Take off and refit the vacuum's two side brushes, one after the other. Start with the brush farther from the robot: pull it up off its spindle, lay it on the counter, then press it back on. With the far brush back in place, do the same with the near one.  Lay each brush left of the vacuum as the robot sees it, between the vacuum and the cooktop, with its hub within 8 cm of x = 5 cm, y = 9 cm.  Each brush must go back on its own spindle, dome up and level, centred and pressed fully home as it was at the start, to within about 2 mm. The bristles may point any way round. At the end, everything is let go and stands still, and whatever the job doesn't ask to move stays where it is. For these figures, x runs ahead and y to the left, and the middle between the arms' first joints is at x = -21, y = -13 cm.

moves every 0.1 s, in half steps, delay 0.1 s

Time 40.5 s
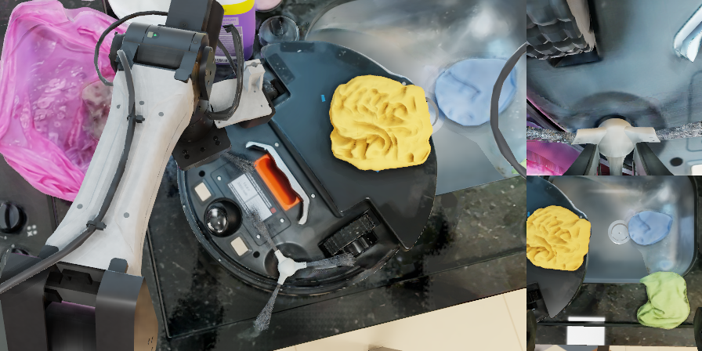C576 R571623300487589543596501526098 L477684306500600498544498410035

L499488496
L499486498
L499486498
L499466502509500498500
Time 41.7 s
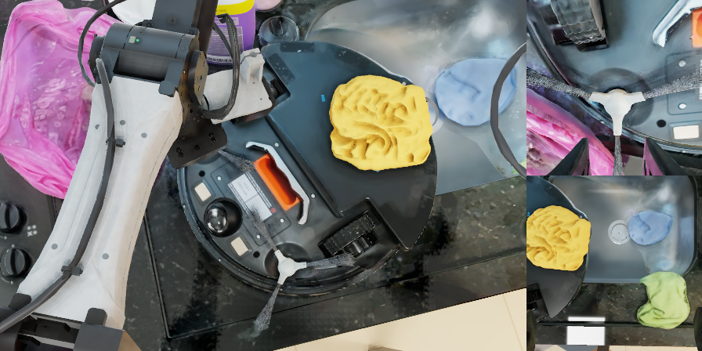C576 R571623300487589543596501526098 L477671306502600509540508409035

L543452447508552500500
L552458437508554500500
L553464433508554500500
L537470456509540498500
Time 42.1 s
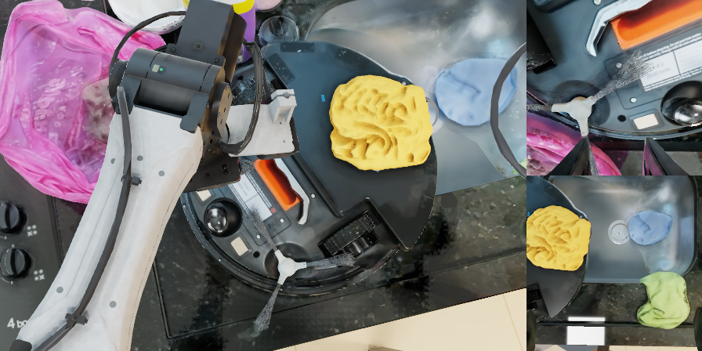C576 R571623300487589543596501526098 L485668295502600508514507401035

L538474458511540499500
L542480451511542499500
L534480457509534498500
L539476456513536497500
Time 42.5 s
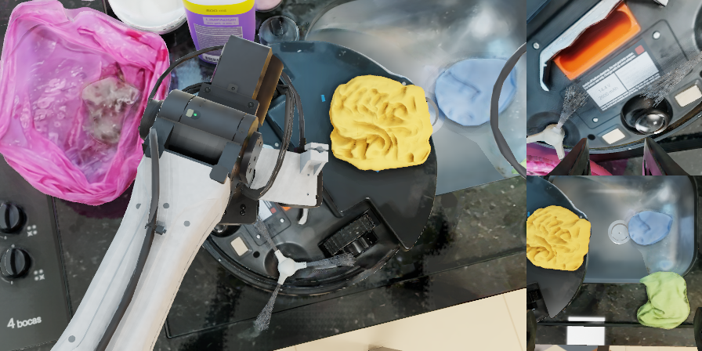C576 R571623300487589543596501526098 L492667286503600508493508401035

L541478453516540494500
L531478461514532495500
L533478461514536495500
L536484460516540494500
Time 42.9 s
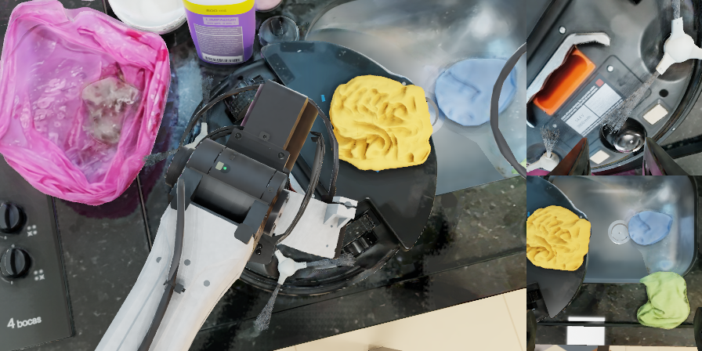C576 R571623300487589543596501526098 L497667280506599512477514404035

L528486466512532495500
L528486466509536498500
L526488472508536500500
L526490474508534500500
